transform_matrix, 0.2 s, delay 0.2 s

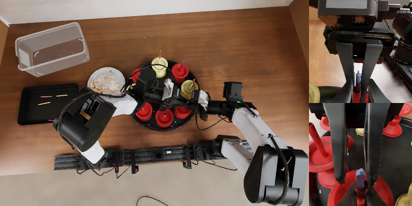R 190 -128 107, 28 86 -43, 95 -32 -2, 10. L 193 -114 142, -28 -95 -17, -96 27 7, 14. Camera -8 11 812, 29 -1 -96, -7 -100 -1
right matrix: 0.157 0.947 0.279 0.190 0.404 -0.319 0.857 -0.128 0.901 -0.022 -0.433 0.107; gripper: 0.010
left matrix: 0.019 -0.960 -0.280 0.193 -0.182 0.272 -0.945 -0.114 0.983 0.069 -0.170 0.142; gripper: 0.014

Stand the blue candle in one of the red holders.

right matrix: 0.156 0.948 0.278 0.190 0.404 -0.318 0.858 -0.128 0.901 -0.021 -0.432 0.107; gripper: 0.009
left matrix: 0.040 -0.963 -0.266 0.197 -0.177 0.255 -0.951 -0.106 0.983 0.085 -0.161 0.153; gripper: 0.013
